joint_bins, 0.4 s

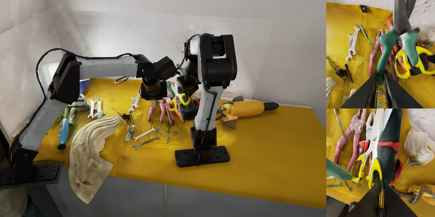R joints -2 83 59 -58 -4 -18, 270 -307 102, 14 7 -99, 29 -96 -2, 6. L joints -70 134 121 -56 -27 -57, 258 -168 112, 54 -15 -83, -16 -98 8, 16. Camera -552 -95 696, 78 -10 -62, -13 -99 0

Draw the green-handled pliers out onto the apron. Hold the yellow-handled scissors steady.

118 127 124 130 116 118 0 133 74 33 188 144 171 0
